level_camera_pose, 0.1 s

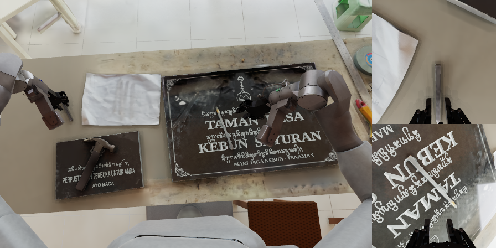R 183 767 246, -50 87 3, -79 -46 41, 28. L -495 834 304, 0 100 -1, -85 0 -53, 22. Camera 855, -2 96 26, 100 2 0
R546692312450587503421454541028 L376708326500600499415500447022

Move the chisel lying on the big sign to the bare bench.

R543692311456590501415458531028 L377699326500600500415500448025
